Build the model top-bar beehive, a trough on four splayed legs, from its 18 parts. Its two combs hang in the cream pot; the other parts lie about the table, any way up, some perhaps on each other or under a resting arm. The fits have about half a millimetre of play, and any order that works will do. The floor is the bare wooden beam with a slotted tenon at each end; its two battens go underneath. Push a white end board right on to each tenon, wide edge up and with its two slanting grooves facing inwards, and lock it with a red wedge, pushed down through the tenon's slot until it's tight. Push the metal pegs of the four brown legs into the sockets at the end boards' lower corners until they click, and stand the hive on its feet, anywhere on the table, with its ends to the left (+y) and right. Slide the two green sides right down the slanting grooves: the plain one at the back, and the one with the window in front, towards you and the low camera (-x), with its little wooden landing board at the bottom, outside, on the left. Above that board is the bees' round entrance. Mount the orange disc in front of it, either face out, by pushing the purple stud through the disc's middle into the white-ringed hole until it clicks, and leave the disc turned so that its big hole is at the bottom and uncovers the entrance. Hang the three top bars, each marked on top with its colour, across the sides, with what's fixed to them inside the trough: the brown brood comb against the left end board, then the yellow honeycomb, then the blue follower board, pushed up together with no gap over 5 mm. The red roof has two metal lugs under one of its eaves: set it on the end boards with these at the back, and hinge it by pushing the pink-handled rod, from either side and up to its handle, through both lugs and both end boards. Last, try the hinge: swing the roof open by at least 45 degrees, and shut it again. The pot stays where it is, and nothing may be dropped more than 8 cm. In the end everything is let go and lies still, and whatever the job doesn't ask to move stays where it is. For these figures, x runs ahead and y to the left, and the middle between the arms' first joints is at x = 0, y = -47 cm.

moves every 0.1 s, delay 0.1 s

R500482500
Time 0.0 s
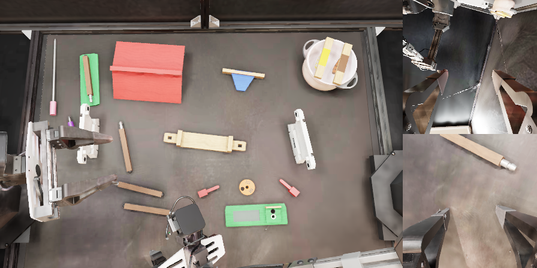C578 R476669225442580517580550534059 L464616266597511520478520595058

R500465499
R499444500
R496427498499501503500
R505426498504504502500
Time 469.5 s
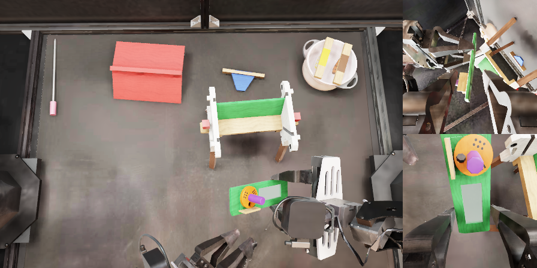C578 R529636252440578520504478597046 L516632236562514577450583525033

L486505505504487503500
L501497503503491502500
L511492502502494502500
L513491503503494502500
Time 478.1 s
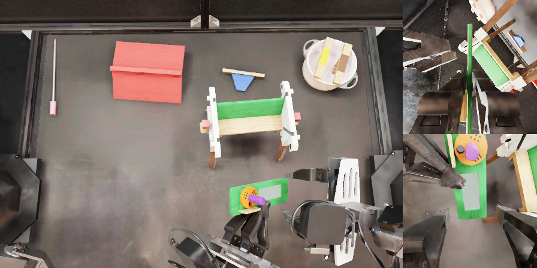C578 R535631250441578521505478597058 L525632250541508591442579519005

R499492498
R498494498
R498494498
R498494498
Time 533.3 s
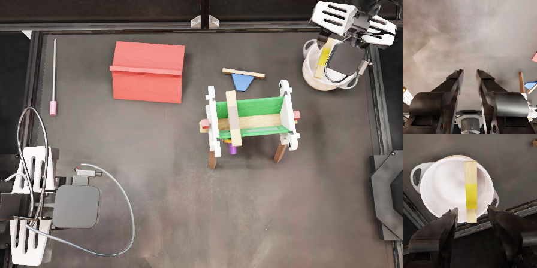C578 R570652330501600500407501536036 L450625249530595501498500600015

R499512499
R500510500
R500509500
R500508501
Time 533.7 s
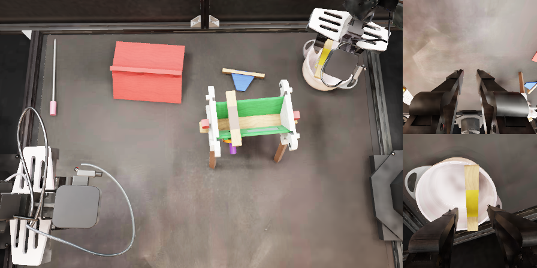C578 R570657330500600500407500536036 L450625249530595501498500600015

R500507500
R499506500
R500507500
R500506500
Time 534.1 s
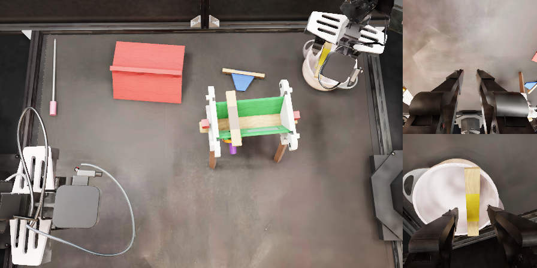C578 R570659330500600500407500536036 L450625249530595501498500600015

R500505500
R500504500
hold
hold
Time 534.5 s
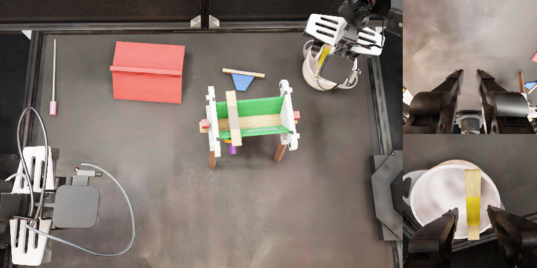C578 R570660330500600500407500536036 L450625249530595501498500600015

hold
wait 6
R500500501500500500463
R499500500500500500463
R500500500500500500477
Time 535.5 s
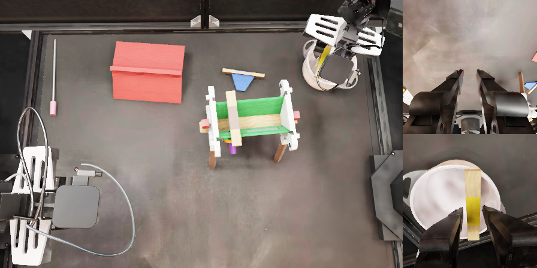C578 R570661330500600500407500536016 L450625249530595501498500600015

R499499501500500500485
R500499501500500500485
R500499500500500500485
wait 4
R500483500
R500466500
R492449496501498500490
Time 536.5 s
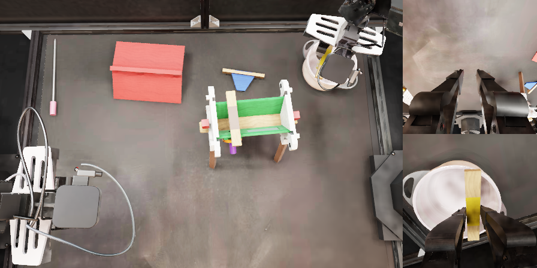C578 R570657329501600499407502536016 L450625249530595501498500600015

R485443490502496501490
R474443482502494501490
R469445477502493501490
R465447475501492501490
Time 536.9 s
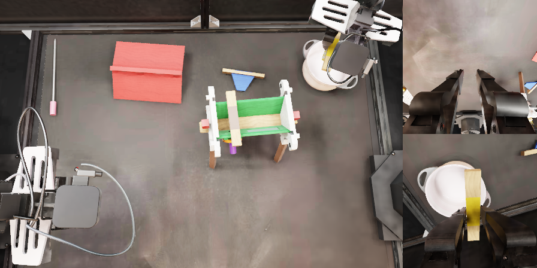C578 R564639324502600499405502531016 L450625249530595501498500600015

R465450473501491501490
R463453471501490501490
R462454470501490501490
R463463471501491502490
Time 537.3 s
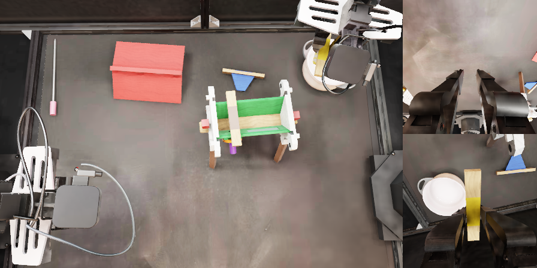C578 R552623315502600500402502520016 L450625249530595501498500600015

R466472473501491501490
R468479475501492501490
R468487475500492500490
R466493473500492501490
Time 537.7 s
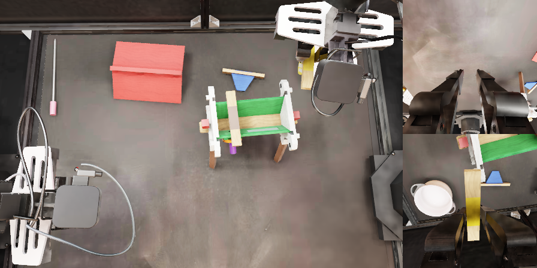C578 R543615307501600500401501512016 L450625249530595501498500600015

R467496474501492501490
R466501473500491501490
R466505473500491501490
R467509474500492500490
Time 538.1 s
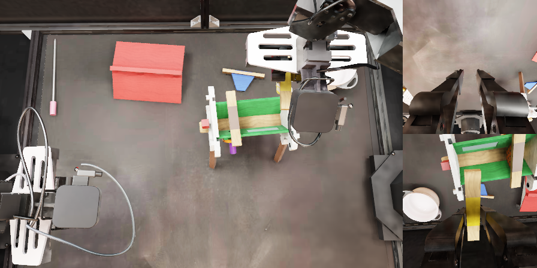C578 R531616297501600500400501501016 L450625249530595501498500600015

R471513476500493501490
R475515480500494501490
R479514485501495501490
R487515490500497501490
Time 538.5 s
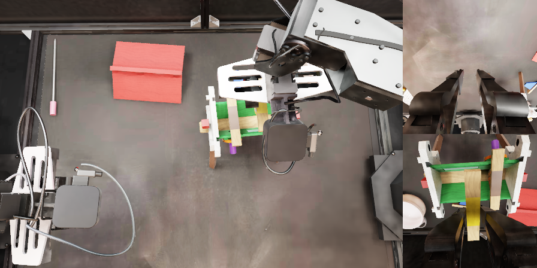C578 R522620290501600501400501493016 L450625249530595501498500600015

R493515494
R497515497
R499513497
R499509497
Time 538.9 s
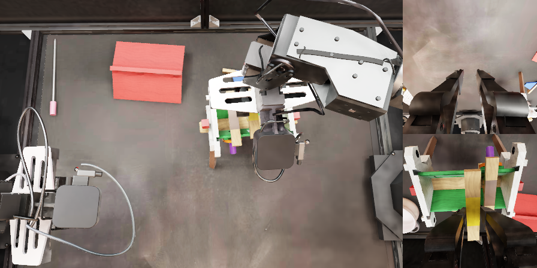C578 R521624289500600501400500492016 L450625249530595501498500600015

R500509497
R499509497
R499511497
R499510497
